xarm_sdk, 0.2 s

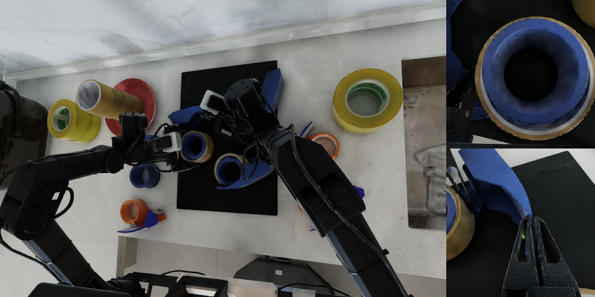R 469 47 75, 40 80 -45, 89 -45 0, 3. L 373 123 37, 10 -67 -73, -99 -15 0, 92. Camera 277 -211 719, 12 34 -93, -3 -94 -34
right.set_servo_cartesian([469.2, 46.7, 75.4, -180.0, -63.5, 63.1])
right.set_gripper_position(22)
left.set_servo_cartesian([373.1, 123.3, 37.2, -179.9, -43.0, -81.3])
left.set_gripper_position(778)

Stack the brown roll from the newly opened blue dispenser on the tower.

right.set_servo_cartesian([468.5, 45.8, 73.4, -179.6, -63.1, 62.8])
right.set_gripper_position(0)
left.set_servo_cartesian([368.9, 138.7, 37.5, -180.9, -42.4, -92.6])
left.set_gripper_position(437)
